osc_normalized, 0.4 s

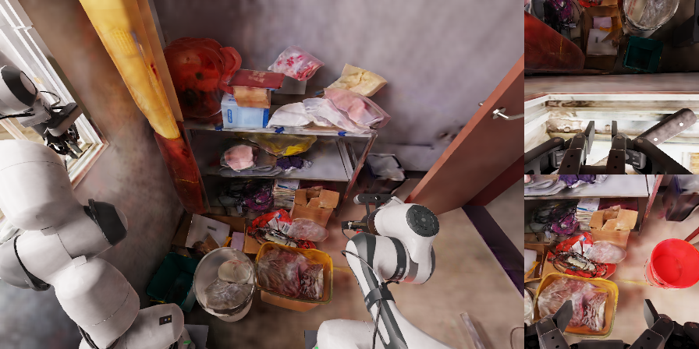R 346 -374 801, 46 -1 -89, 0 -100 1, 89. L 483 645 999, 8 -3 -100, -100 3 -8, 25. Camera -79 -31 1524, 68 2 -73, 4 -100 1

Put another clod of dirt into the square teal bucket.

[0.000, 0.000, 0.000, 0.000, 0.000, 0.000, -1.00, -0.014, 0.010, -0.053, -0.009, 0.034, 0.000, 0.43]
